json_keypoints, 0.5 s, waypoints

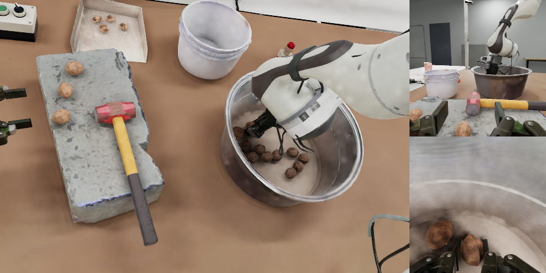R 507 -409 19, 24 18 -95, 72 -70 5, 31. L 421 142 194, 23 -97 0, -97 -23 0, 66. Camera -18 11 847, 49 -28 -83, -12 -96 25
{"right": {"points": [477.7, -430.2, 133.5, 488.7, -390.8, 17.9, 525.1, -426.3, 20.5]}, "left": {"points": [393.0, 258.3, 194.3, 379.1, 131.6, 194.2, 462.8, 151.6, 194.4]}}

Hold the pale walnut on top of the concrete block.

{"right": {"points": [472.6, -438.4, 198.6, 489.4, -403.0, 84.7, 503.8, -417.3, 84.2]}, "left": {"points": [398.0, 235.9, 202.6, 384.2, 109.2, 202.5, 467.8, 129.2, 202.7]}}
